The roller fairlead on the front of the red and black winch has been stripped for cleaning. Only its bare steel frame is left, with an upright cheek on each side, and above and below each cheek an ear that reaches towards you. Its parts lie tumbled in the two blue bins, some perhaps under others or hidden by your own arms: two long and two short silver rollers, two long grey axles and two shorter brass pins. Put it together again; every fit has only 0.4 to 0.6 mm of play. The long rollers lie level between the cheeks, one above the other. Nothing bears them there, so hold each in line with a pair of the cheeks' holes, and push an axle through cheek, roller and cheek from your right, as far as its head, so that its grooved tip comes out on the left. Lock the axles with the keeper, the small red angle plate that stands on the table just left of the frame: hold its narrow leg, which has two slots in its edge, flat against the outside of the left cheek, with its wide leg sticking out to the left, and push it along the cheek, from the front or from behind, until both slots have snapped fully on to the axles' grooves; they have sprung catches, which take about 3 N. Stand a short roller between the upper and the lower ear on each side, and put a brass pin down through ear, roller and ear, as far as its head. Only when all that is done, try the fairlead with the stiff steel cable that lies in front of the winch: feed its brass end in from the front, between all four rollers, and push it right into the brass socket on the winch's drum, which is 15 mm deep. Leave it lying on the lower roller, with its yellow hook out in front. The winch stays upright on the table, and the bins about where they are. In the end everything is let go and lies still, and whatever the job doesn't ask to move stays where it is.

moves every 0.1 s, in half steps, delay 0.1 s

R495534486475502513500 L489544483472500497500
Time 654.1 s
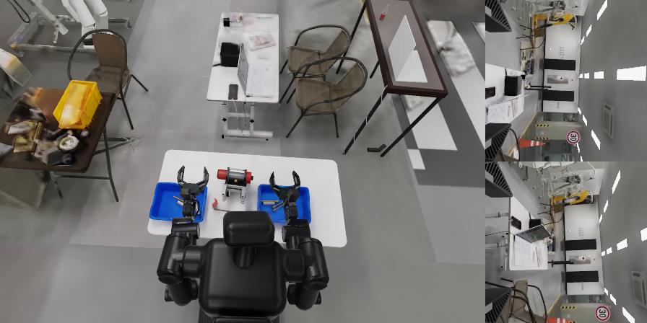C561 R557809416490500599599505510104e564802265 L443800418505487599600496495104e445803268

R489568471453504524500 L480590467444500493500
R488570463449508528492e507496486 L472596455436498493489e442484463
R492570464447512528491e510500504 L472592457436496493489e430492493
R486570465447512524473 L476590459438498495473
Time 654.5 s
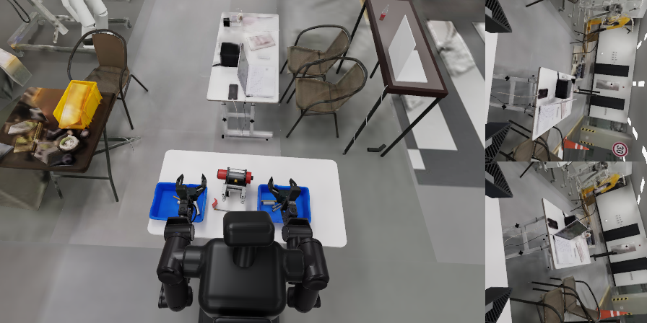C561 R555825410491532594597525500102e563802264 L439819411504526596599489499100e440801264

R489562471451516524477 L474588463440496495477
R489562473451520524464e506510552 L468584466440494495466e476514583
R495566474449522520474e515508561 L467584468440492495476e483514605
R497572474449524516464 L463588470438490499471
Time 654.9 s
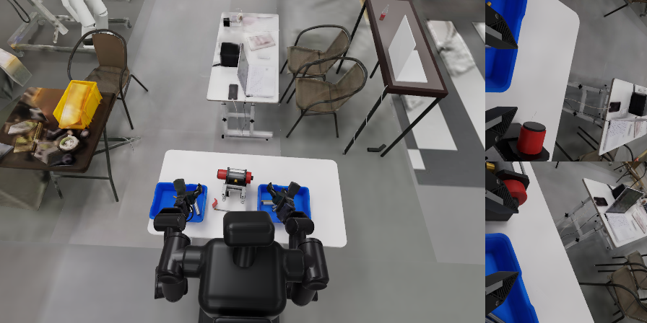C561 R551841402493565576589538475068e562803271 L435841401504568573599486508068e434802275

R495572474449526516474 L471590471438490497480
R487574471449528514472e505502564 L477586475440490495485e448480620
R491576474449530512482e507498564 L459594470436488499493
R485578471448530508489 L460610456428486501500e444454624
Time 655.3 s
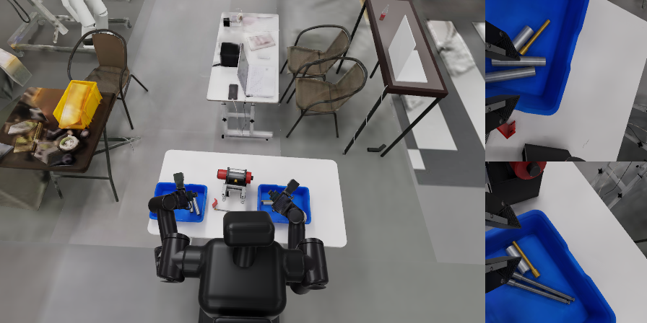C561 R550857394497589546577531444033e563804284 L430860394502593538597490520043e431801298

R487576471448532504500 L464612452426486501500e465440639
R477572473450534504500e499490572 L481566473454492500500e480458589
R483574471450534500500 L496516496486498499500e484478535
R493542486472516499500
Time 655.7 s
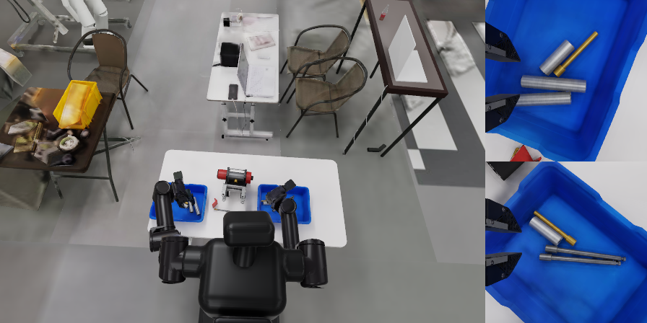C561 R548873387501600509558507419026e562803296 L425876387501600501596499529042e424794317

R494508502494504500500
R498498504
hold
hold
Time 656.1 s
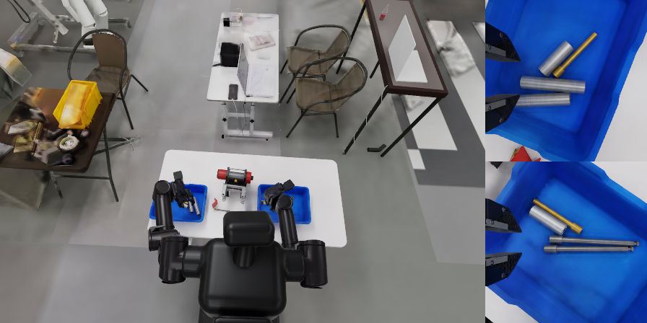C561 R547877386502600502554500416026e561802302 L425876387500600501596500529042e423793318

hold
hold
R510524500498500500506 L517526513498496494488
R522550499498500500506 L537550528498494490488
R530562497500500500505 L543558532497494488491
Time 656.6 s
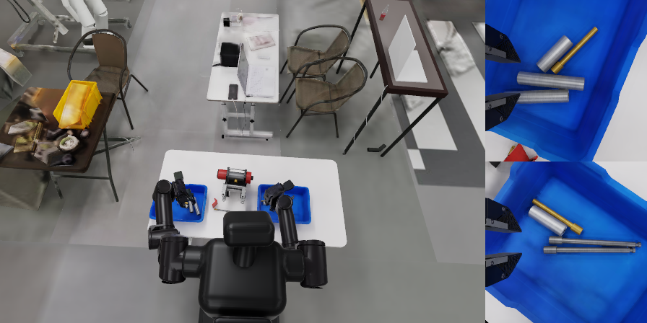C561 R547880386501600501554500416028e562802302 L427880389503600501595497531036e423792320

R530560497e545492514 L543558532497492488500e503466556
R520536497e537494512 L521532519498496494500
R518512499 L502508502
R502498502
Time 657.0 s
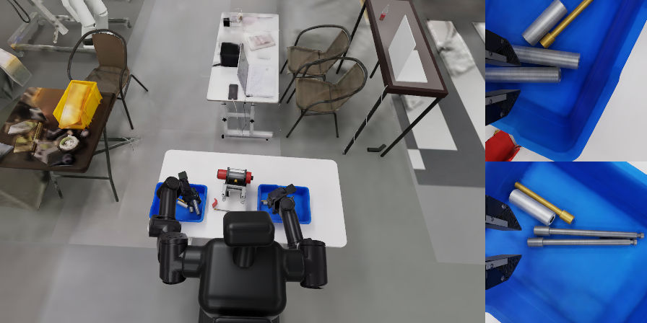C561 R552889385501600501554500416031e568801304 L434889394510600500593491535031e423787328

R502500502
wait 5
R500506500 L500506500502498496500
R500512500 L500512500504498490500
R502516500 L494518496502498490500
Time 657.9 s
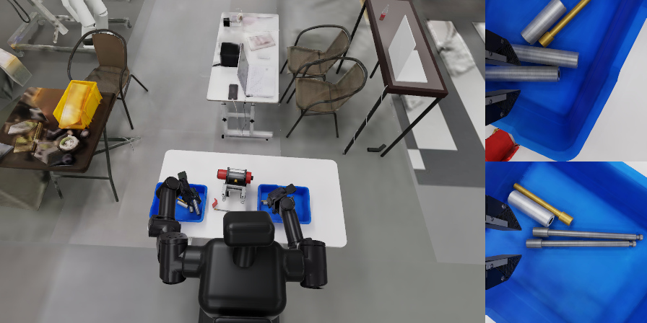C561 R552890386501600502554501416031e568801305 L434889394513599502593488535031e422787327

R504516500e525492515 L494520494502498492500
R502516500e529492515 L498516500
R510518500 L500518498
R504518500 L504518500
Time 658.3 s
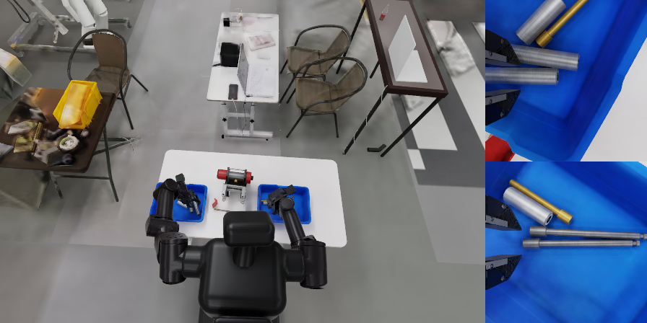C561 R552893386501600502554501416031e571800307 L434893394517598503592483536031e421787328

R502516500 L506516502
R500516500e513492515 L506516502
R498516500e515492517 L504516500
R506516500 L504516500
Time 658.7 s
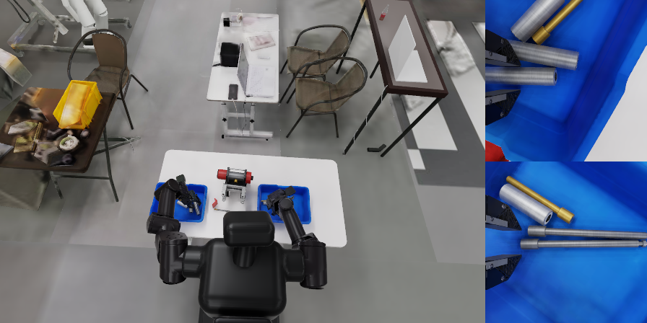C561 R551897386501600502554501416031e572799308 L434896394517598504592482536031e422786330

R504516500 L502518498
R506510502 L500510498500500500469
R510504506 L500504498498500500469
R512500511e515490519 L502502500500500500477
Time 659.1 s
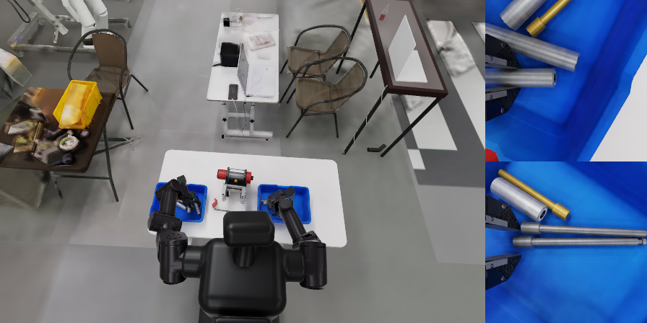C561 R553899386501600501554500416031e573798310 L435899394517598503592483536024e424785331

R516498511e519488519 L502502500500500500477
R516498507500498498468 L502502500500500500477
R506500504500500498468
R500502500500500500478
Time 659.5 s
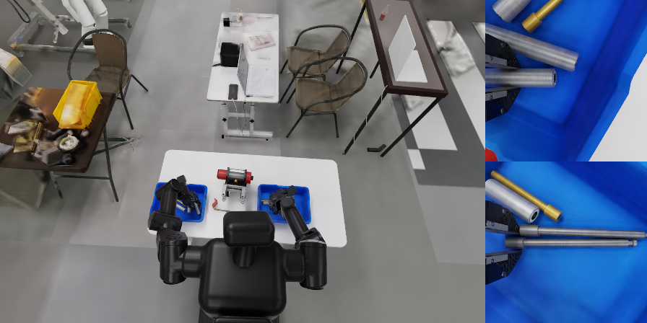C561 R555899388501600501554500416019e576796312 L435899394517598503592483536024e424784332

R500500500500500500486
R500500498500500500486
R500500498500500500486
hold
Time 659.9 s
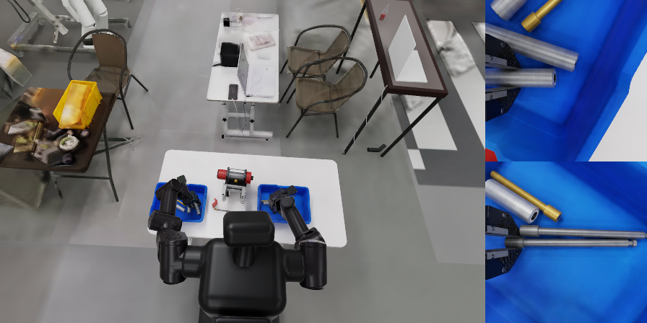C561 R555899388501600501554500416015e576796312 L435899394517598503592483536024e423785331

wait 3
R500460500 L496460498
R502420500 L492420496
R504402510502494500490 L488400501508504498490
R506404506502488500490 L496398500512508499490
R512432509504470500490 L506420490524522501490
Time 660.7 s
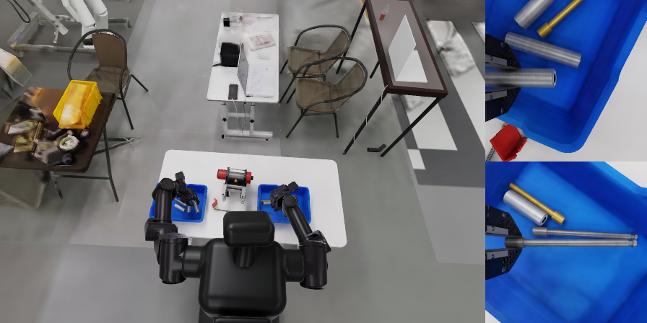C561 R555884387502600500557499418015e581796309 L434883393517598504593483533024e418789322

R520462509504454500490e561470519 L517442487534536504490
R527480511504444498490e563460533 L523460473538544508490e422496404
R531484517506438496490 L529466473540546510490e410476408
R527488513504438496490 L534476464539550518490
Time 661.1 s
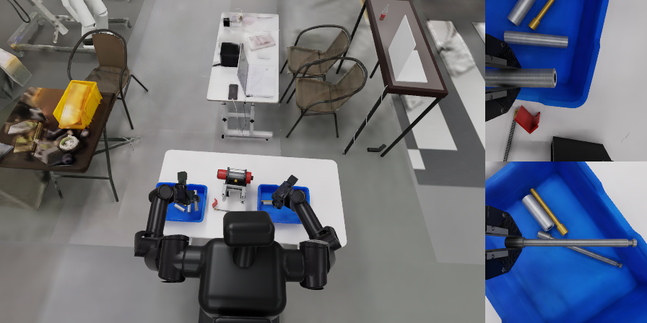C561 R558877388500600503582502442015e591791312 L438870392518595524598480505024e409791306

R523488513504440496490 L542476466539548518490
R519486515506440496490 L550476468537546518490
R517486517504440496490 L549480470537544522490
R513486515504440494490 L555484473539544524490
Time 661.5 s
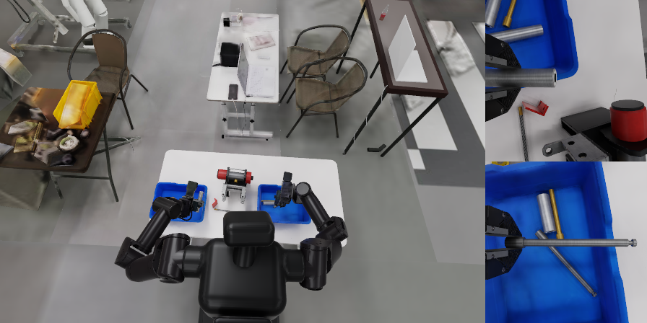C561 R561876389499600506599502484015e597784320 L444865388515587547595500469024e397785292

R511484517506438494490 L557488473537542526490
R503484516506438494490 L559494473535538528490
R501482516504438494490 L561496477537536530490
R495482514504438494490 L565500479536534534490
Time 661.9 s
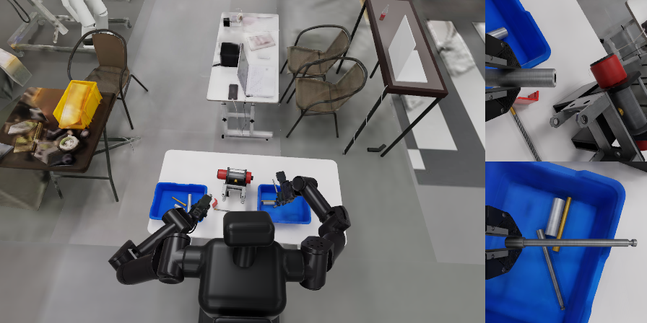C561 R562875390499600508596498529015e599776327 L454862386514573567580532449024e393781287

R495482516506438492490 L565500483536532536490
R491484512506438492490 L571502487536530536490
R489486512506438492490 L569508489536528540490
R487486511506438492490 L570512491534524542490
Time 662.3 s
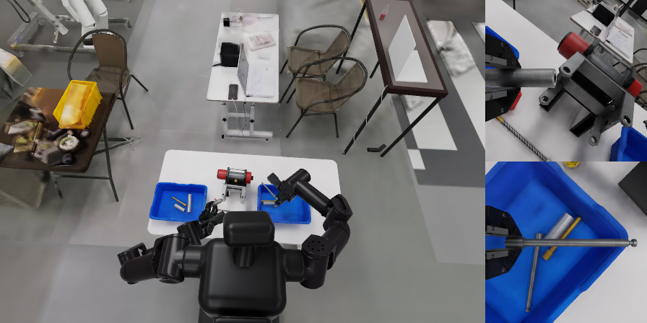C561 R561873392499599511573493568015e601768333 L466861384512555583553567448024e398786288

R487486511506436492490 L572514493534520542490
R483486511506436492490 L576516498536518544490
R484488509504438490490 L576518500536516548490
R474490509504450492490 L572520511530512543490
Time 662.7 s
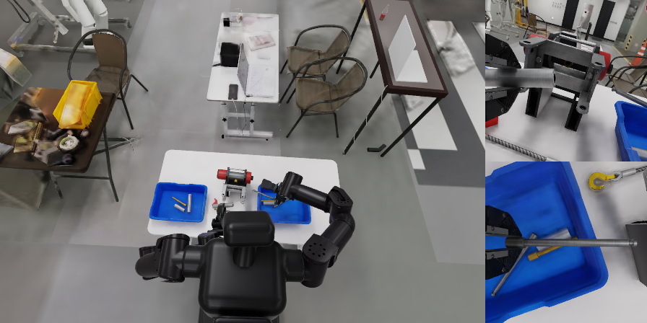C561 R557871394498599514535487593015e603760337 L479864383509535593520591464024e412795293

R463490510504460494490 L565518521526508537490e601536521
R472492509502478496490 L542508550519504523490e575520526
R490494506502494498490 L523506565508502510490
R500496504 L504496552504500504490
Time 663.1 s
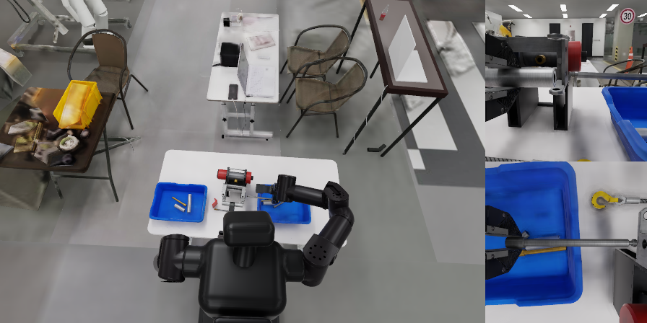C561 R552870395498599516513485598015e601756340 L491868389508523597498597478024e429802297

L503492522
hold
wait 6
R498500500 L497508512500494500490
R494500502 L497516522500488500490
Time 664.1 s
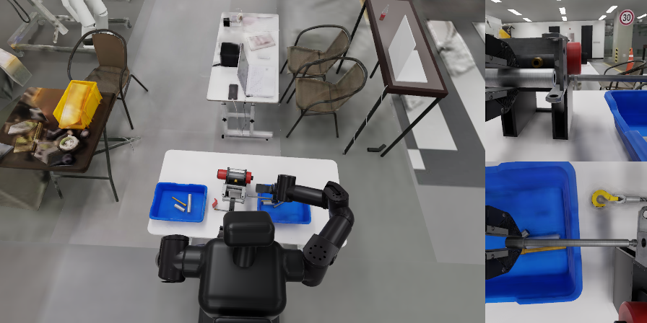C561 R552870395498599516513484598015e600755341 L491867394507522597497598479024e432802301

R492500502 L501508524502490500490
R490498504500498498490 L501502520502492500490
R496500504 L503500512
L508498506
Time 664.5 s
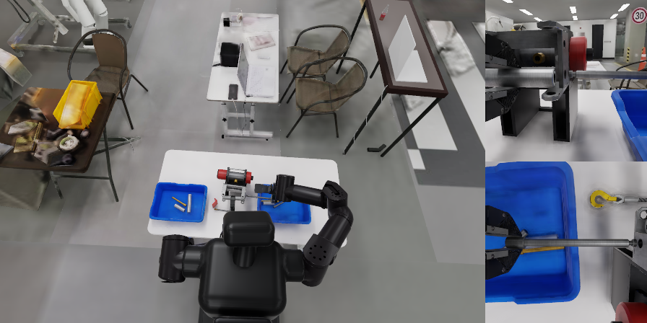C561 R550869395498599516512484598015e600755341 L492869398501521598499598479024e438802302

L506498508500506500490
L503498512500512500490
L503496516502512500490
L503496520502510500490
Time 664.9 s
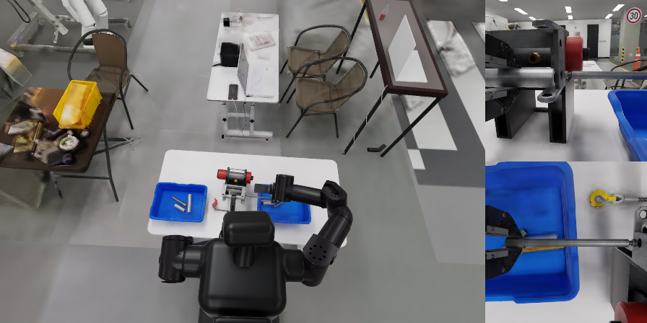C561 R551869395499599516512484598015e599755341 L492869400505522598498598479024e437802304

L503498520500508500490
L503498520
L503498512
L502500504
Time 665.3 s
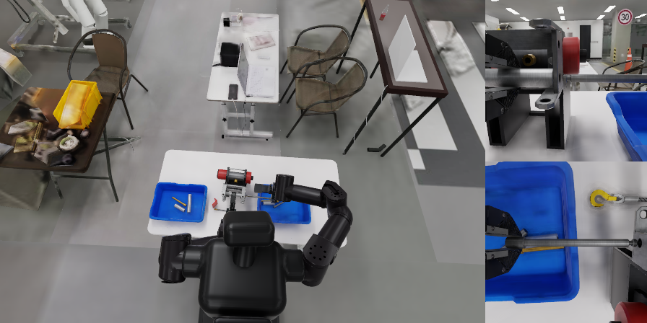C561 R551869396499599516512484598015e599755341 L493869404509521597497598479024e435801306

hold
hold
L500500498500500500509
L500500496
L500500496
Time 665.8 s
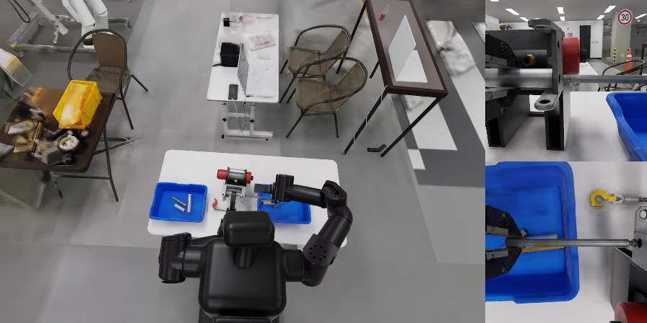C561 R551869396499599516512484598015e599756341 L493869404509521597497598479024e435801307

hold
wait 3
R496498498
R494498500
R492498500
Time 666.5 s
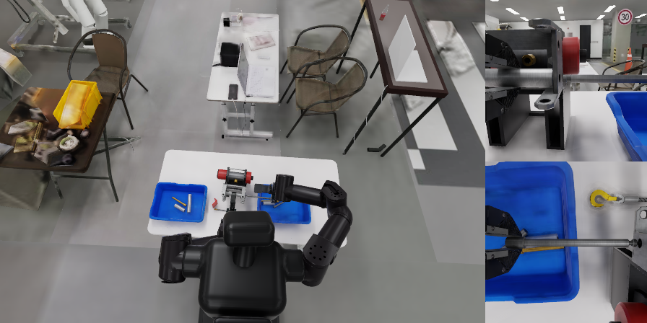C561 R550869395499599516511484598015e599756342 L493869404509521597497598479024e435801306

R490498500
R492498502
R490500504
R490500504
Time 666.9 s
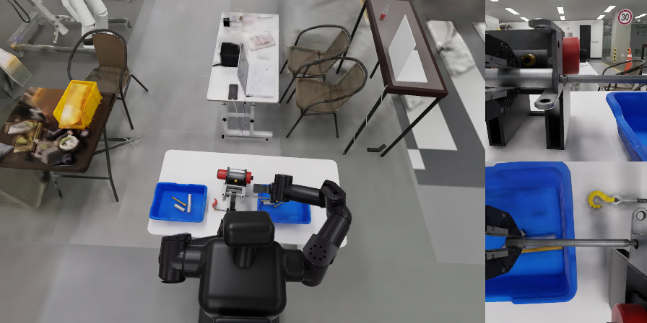C561 R549869395499599516511484598015e598756342 L493869404509521597497598479024e435801306

R490498502
R490496502
R490496502
R490496502
R490496502
R492496502
R492498502
R500494500
R508492498
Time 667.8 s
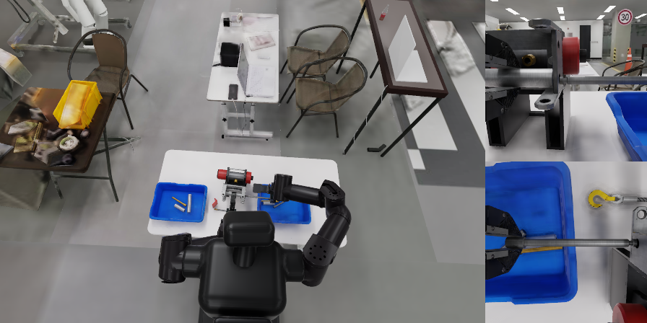C561 R549870395500599516512484598015e598756342 L493869404509521597497598479024e435801306

R506492500
R502496502
R500500500
R498500500
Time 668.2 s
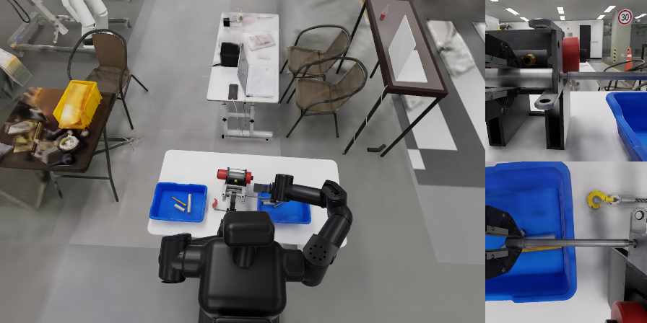C561 R549869395499599516511484598015e599755342 L493869404509521597497598479024e435801306

R494500502
R490500502
R492500502
R496500502
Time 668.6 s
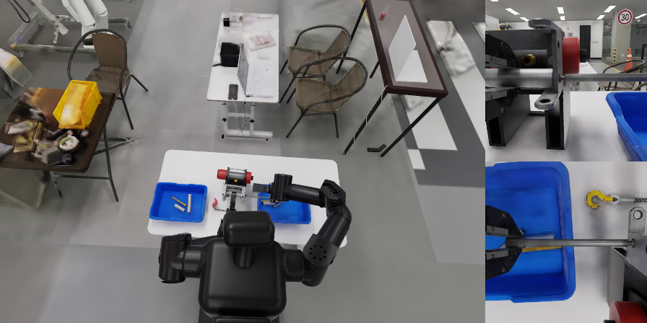C561 R548869396499599516511484598015e598755342 L493869404509521597497598479024e435801306

hold
R504502498
R504502498
R506502500
R504502500
R504500498
R504500498
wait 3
R498500500
R492500500
R486500501
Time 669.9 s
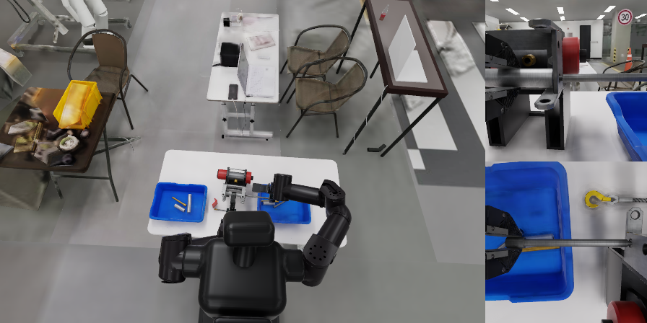C561 R548869396499599516512484598015e597756342 L493869404509521597497598479024e435801306

R482500501
R480500501
R478500503
R482500501
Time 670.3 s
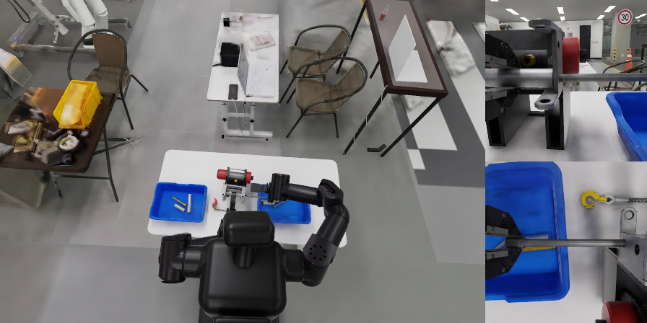C561 R546869396499599516512484598015e596756343 L493869403509521597497598479024e435801306

R482500501
R482500501
R482500501
R482500501
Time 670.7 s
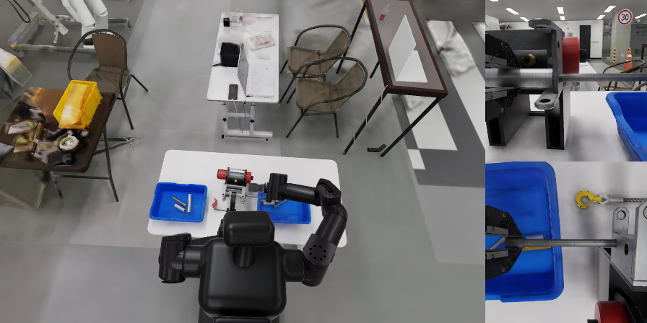C561 R543869396499599516512484598015e594757344 L493869403509521597497598479024e435801306

R480500503
R482498501
R484498501
R480500503
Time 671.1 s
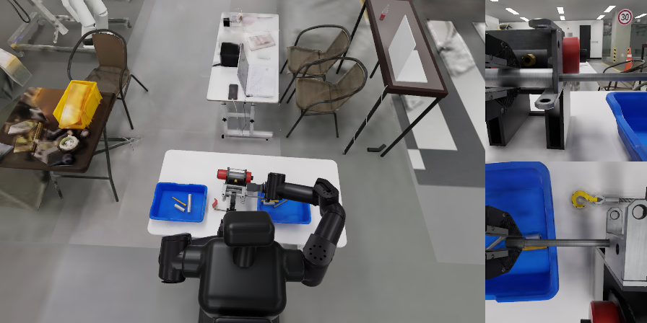C561 R541869396500599516512484598015e592757345 L493869403509521597497598479024e435801306

R478500503
R478498503
R480498501
R480498503
